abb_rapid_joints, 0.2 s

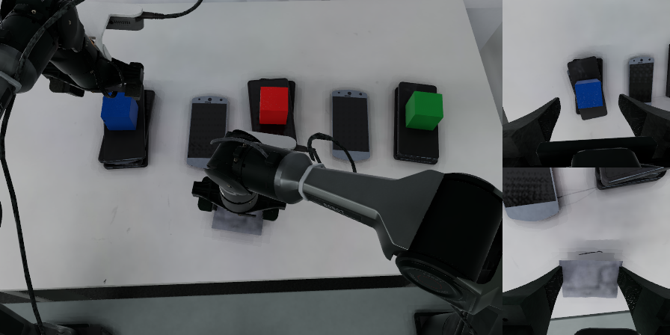R joints 57 115 -78 -4 58 68, 216 20 31, 7 0 -100, -17 -99 -1, 81. L joints -9 101 -82 -3 62 -2, 388 232 128, 19 -1 -98, -9 -100 0, 93. Camera -13 11 728, 40 -2 -92, -2 -100 1
T_ROB_R: MoveAbsJ [57.1,114.7,-77.7,-3.8,57.6,67.6], vmax, fine, tool0;
T_ROB_R: g_MoveTo 80.8;
T_ROB_L: MoveAbsJ [-9.2,101.4,-82.0,-3.2,61.9,-1.9], vmax, fine, tool0;
T_ROB_L: g_MoveTo 93.0;

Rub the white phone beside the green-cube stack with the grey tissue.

T_ROB_R: MoveAbsJ [57.7,116.4,-77.0,-4.0,56.9,68.8], vmax, fine, tool0;
T_ROB_R: g_MoveTo 77.4;
T_ROB_L: g_MoveTo 93.8;
